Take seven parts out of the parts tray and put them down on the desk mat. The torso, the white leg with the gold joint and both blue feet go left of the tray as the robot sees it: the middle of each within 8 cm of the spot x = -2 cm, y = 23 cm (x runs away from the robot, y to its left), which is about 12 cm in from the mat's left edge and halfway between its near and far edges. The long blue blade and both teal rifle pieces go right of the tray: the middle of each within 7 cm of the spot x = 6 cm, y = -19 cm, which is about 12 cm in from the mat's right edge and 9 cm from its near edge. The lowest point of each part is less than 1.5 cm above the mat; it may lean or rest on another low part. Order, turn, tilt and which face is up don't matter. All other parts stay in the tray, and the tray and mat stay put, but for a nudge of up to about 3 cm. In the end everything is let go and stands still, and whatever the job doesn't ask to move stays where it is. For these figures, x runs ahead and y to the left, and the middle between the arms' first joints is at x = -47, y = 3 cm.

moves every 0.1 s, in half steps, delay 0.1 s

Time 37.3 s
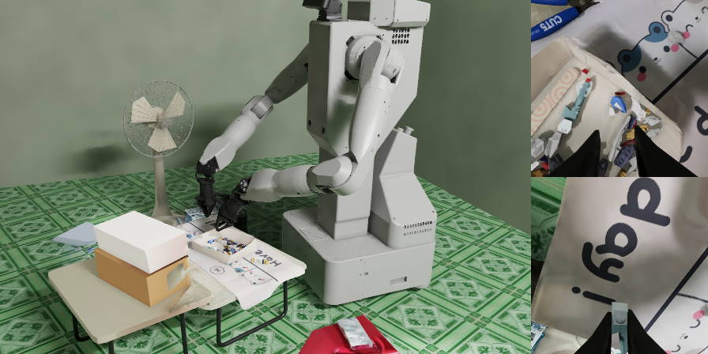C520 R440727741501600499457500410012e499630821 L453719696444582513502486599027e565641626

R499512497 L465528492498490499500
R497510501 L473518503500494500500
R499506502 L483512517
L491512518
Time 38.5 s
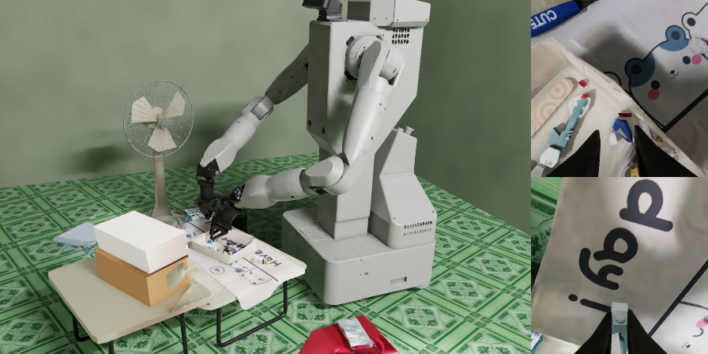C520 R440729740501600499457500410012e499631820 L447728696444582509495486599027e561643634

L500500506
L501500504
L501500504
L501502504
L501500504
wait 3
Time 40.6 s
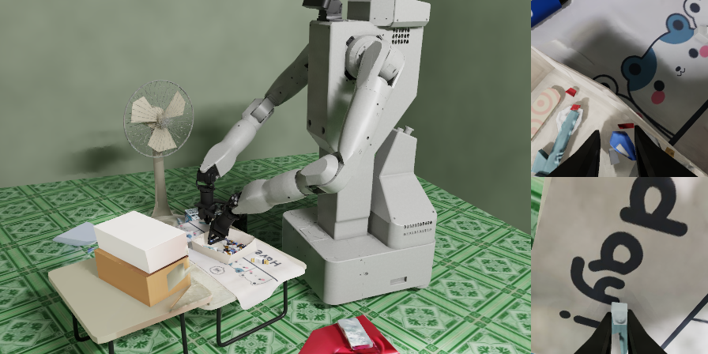C520 R439735741501600500457500410012e500633817 L445734697444582512504488599027e557643637

hold
hold
R499498502500500500509 L503504499
L504506499
R500500500500500500515 L504506499500500500495
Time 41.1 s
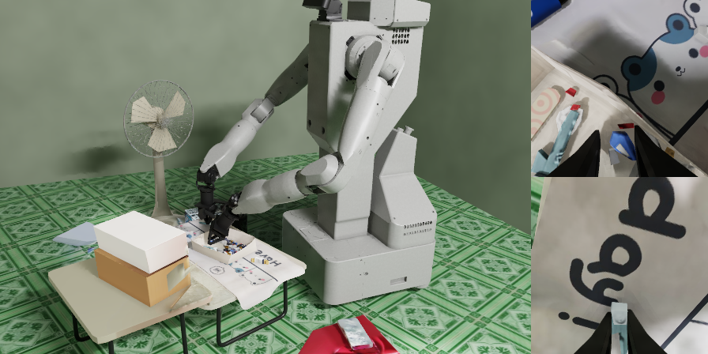C520 R440735740501600499457500410012e500633817 L445734697444582512504488599027e557643637

R499500502500500500515 L504506499498500499495
R499500502500500500510 L504506499499500497495
L504504501501500498495
L505504504501500498495
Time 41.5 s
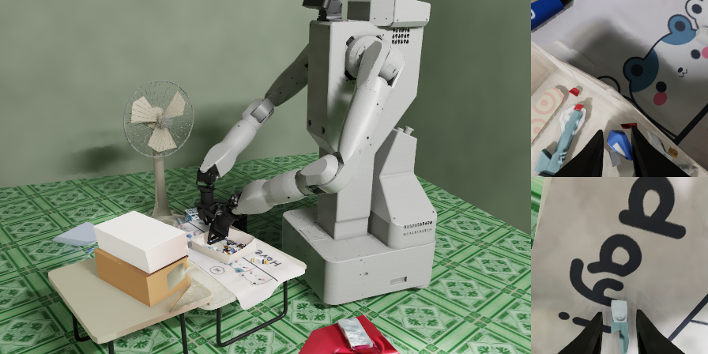C520 R440735740501600499457500410026e500633817 L444734696443582512503488599021e557643637

L503504503501500498495
L503504503501500498495
L504502501500500500495
L504502501500500500495
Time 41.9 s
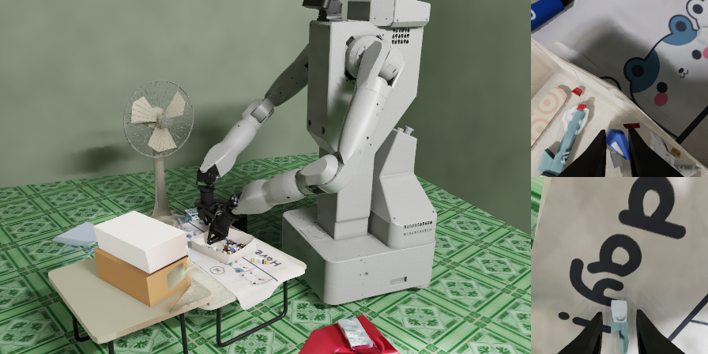C520 R440735740501600499457500410026e500633817 L444734696443582511503489599018e557643637

L504502501500500500509
L504502501
L504502501
hold
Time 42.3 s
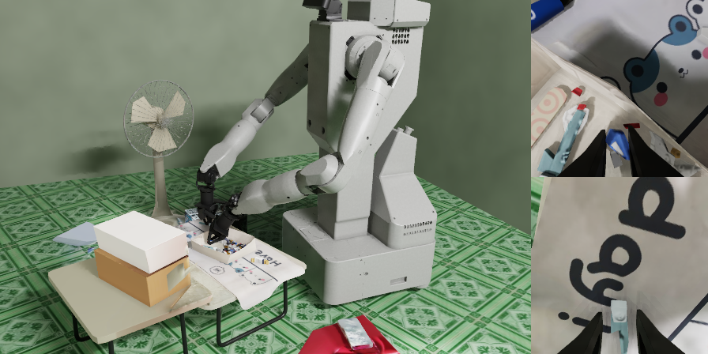C520 R440735740501600499457500410026e500633817 L444734697443582511503488599018e558643637

L504502501
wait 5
R500488500 L498486495
R500476500 L495470490
R501450498 L500450487
R494430504 L497434478
R491422507 L506428466
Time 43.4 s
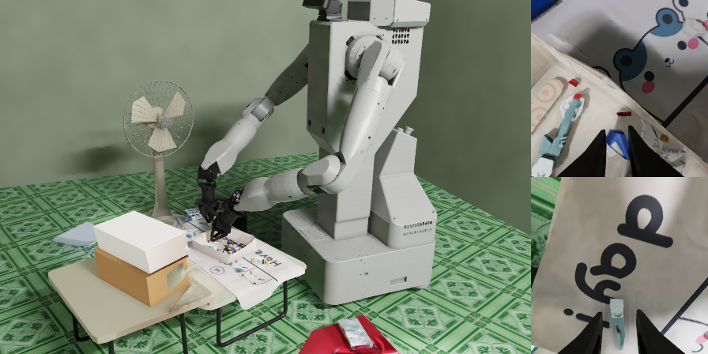C520 R442730739502600499459500409026e500632819 L447730698445583513505488599018e559642634

R487420506 L513430458
R491448488 L519454454499508502500
R497478473 L519478454499518502500
R504496455 L527490444497524503500
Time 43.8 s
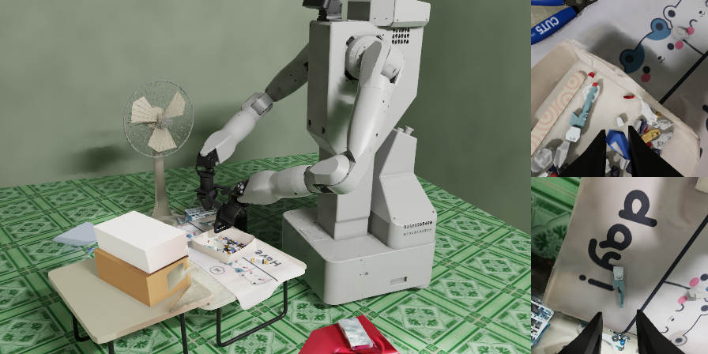C520 R440717739501600499458500409026e498628823 L453721694446583516509486599018e564639624

R513500433 L531486430496524505500
R514498426 L530480428498522506500
R507492426 L529482423496522505500
R503492431 L532482429497524503500
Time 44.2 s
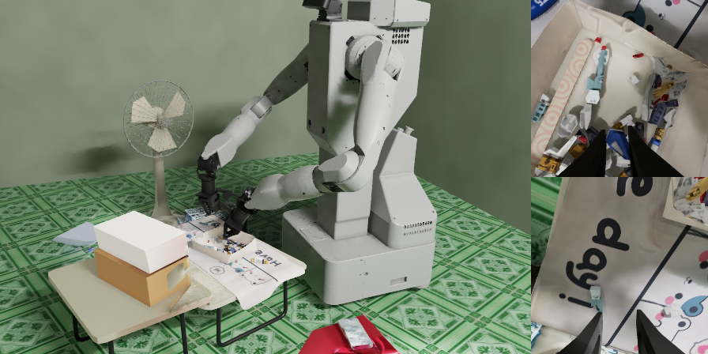C520 R443718729502600499458500409026e497631817 L463722685450583526527486595018e570632613

R501494437 L529480436499522504500e532462448
R505494432 L528480434498522506500e533460450
R508496431 L532482433498524506500
R507494432 L535486438499524504500
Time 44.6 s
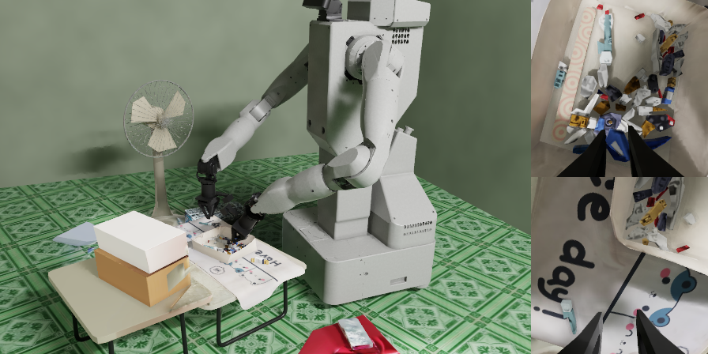C520 R444718717501600500458500409026e496633808 L473721675456583535544486589018e576625603

R508494431e501516443 L529482432498522506500
R507494432e502516441 L526478433498524506500
R509494433 L525478437498522506500
R513496433 L525482435498522506500
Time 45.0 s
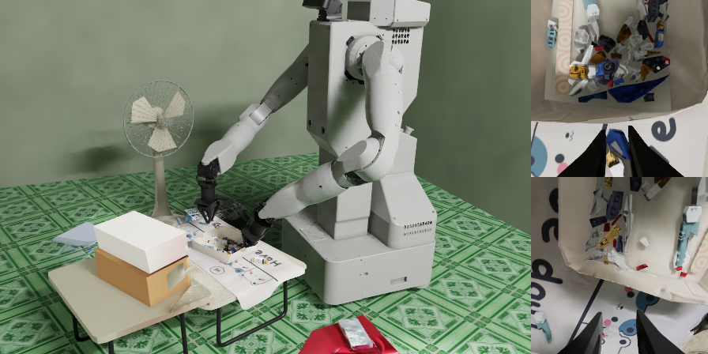C520 R445717705501600499458500409026e496636798 L484722666464583543559485579018e581617595

R510496431 L533484437500526506500
R505492434 L530484441498524506500e533474478
R504494429 L522502440498524506500e527488489
R507502428 L524522445498526506500
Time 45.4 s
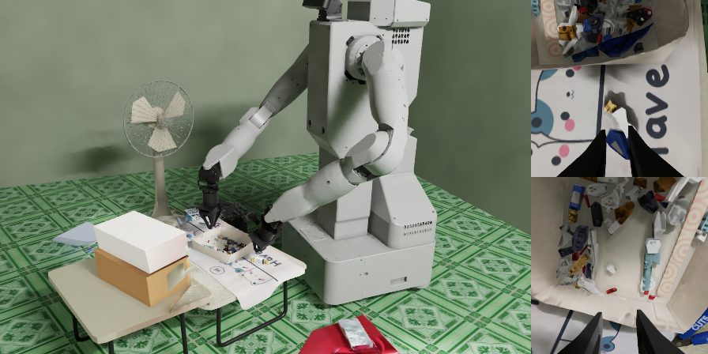C520 R448717692501600499458500409026e496637786 L493720655471582550575486565018e587611590

R508506437 L529534455499524504500
R509512452 L513536475499518502500
R503516469 L486530486499514504500
R497520484 L473526492498514506500e483532524
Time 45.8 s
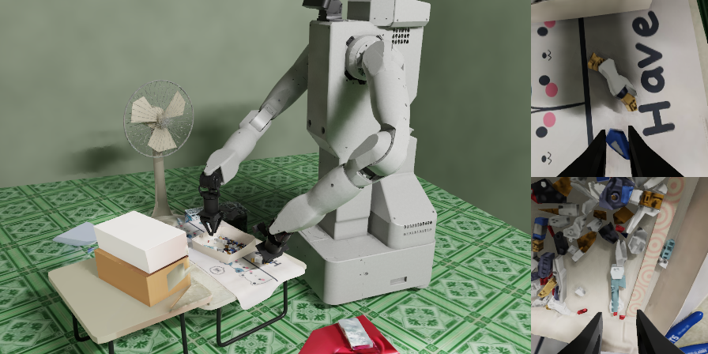C520 R451720682501600499458499409026e497638777 L501731648480583552582486555018e588613591

R496514492 L475514506502512505500e491530520
R499514497 L483508507502504505500
R500516500 L497510501
R504516499 L494504500
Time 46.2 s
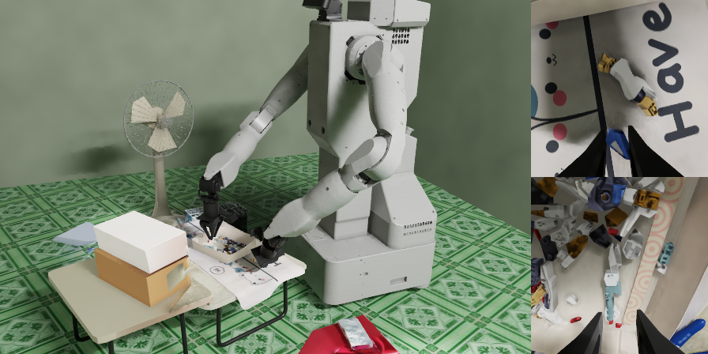C520 R449723682501600499457500410026e497638775 L500734650482582554586486550018e586616593

R507514498 L482498496
R509514499 L478494496
R509516499 L479496499
R506516500 L480498497
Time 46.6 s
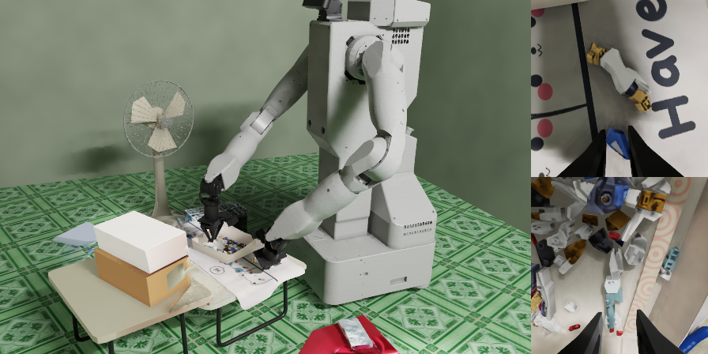C520 R450726683501600499457500410026e498639775 L500735649483582554586485550018e586617594

R505510498 L480496497
R503504497 L479496499
L480496497
L480494497
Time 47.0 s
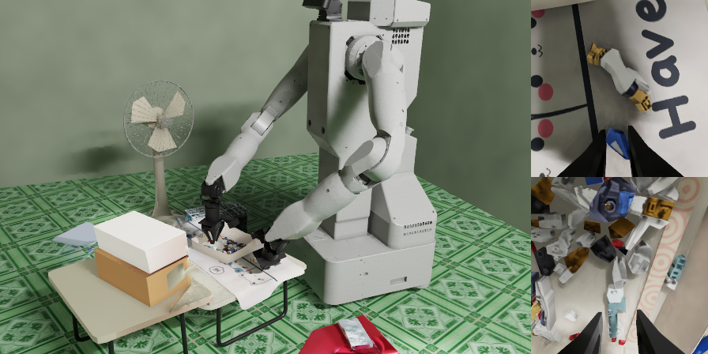C520 R451728683501600500457500410026e499639774 L500735649482582555586486549018e586617594

L480494497
L484496496
L488496498
L494498498
L496498499
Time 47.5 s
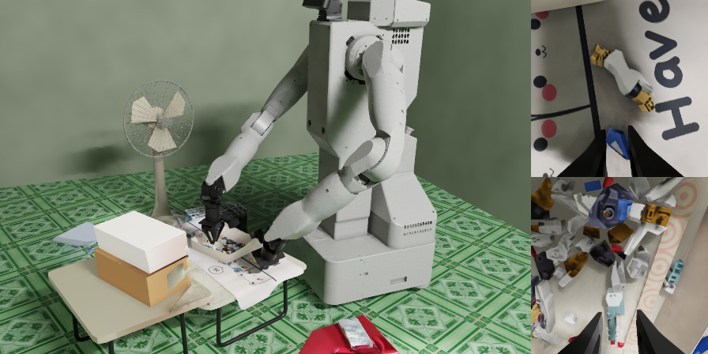C520 R451728682501600499457500410026e499639774 L498735649481582554586487550018e585617594

L496498499
hold
R499510504
R495518507
R495520509
R498514506
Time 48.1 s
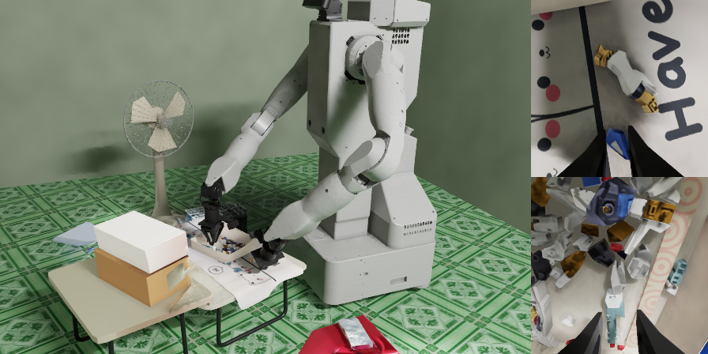C520 R450730683500600499457500410026e499640773 L498735649480582554586488550018e585617594

R501514503
R504514499
R504516499
R504514499
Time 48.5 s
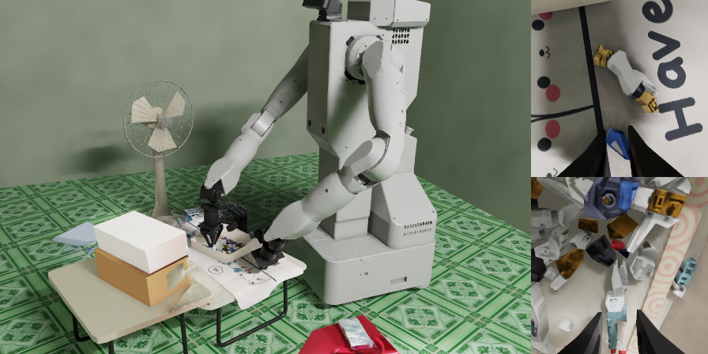C520 R450732683500600499457499410026e499640773 L498735649480582554586488550018e585617594

R504514501
R504508501
R504504501
hold
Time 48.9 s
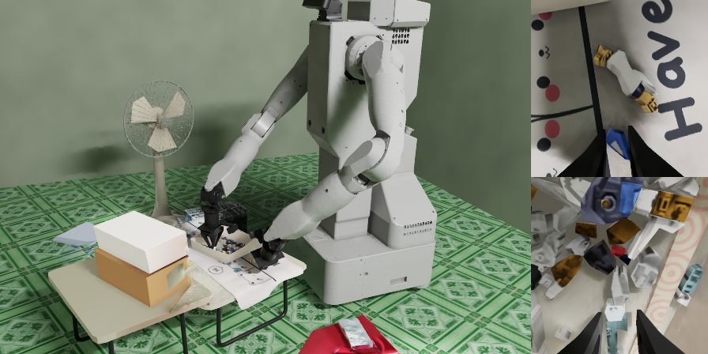C520 R450734683500600499457500410026e500640772 L498735649481582554586488550018e585617594

hold
hold
R502504501 L500500500500500500514
R504506501 L500500500500500500511
R503506503500498500474 L498500499500500500506
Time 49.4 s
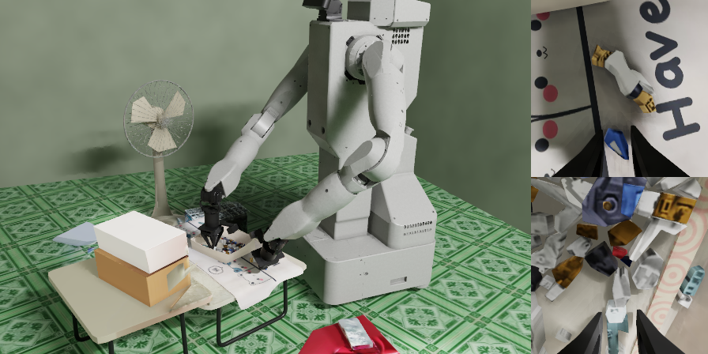C520 R450734684501600499457500410026e500640772 L498735649481582554586487549025e585617594

R502504501500498500474
R500502500500500500486
R499502502500500500486
R499502502500500500486
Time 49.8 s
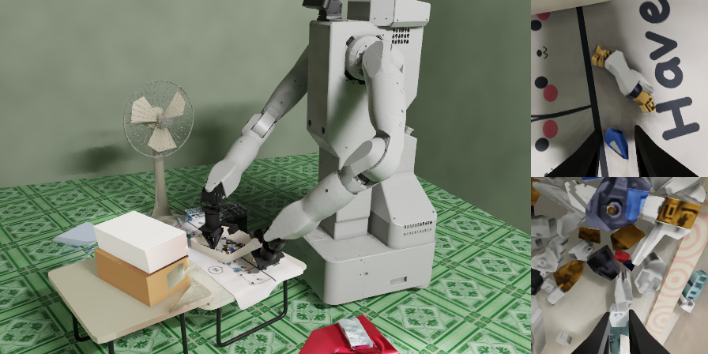C520 R450734684501600499458500409014e500640772 L498735649481582554586487550028e585617594

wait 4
R495484502500500500508 L502488501
R490468503 L502476501
R488448504 L502454501493514502500
R487438508 L501440496485528505500
R475432527 L495428496483536507500
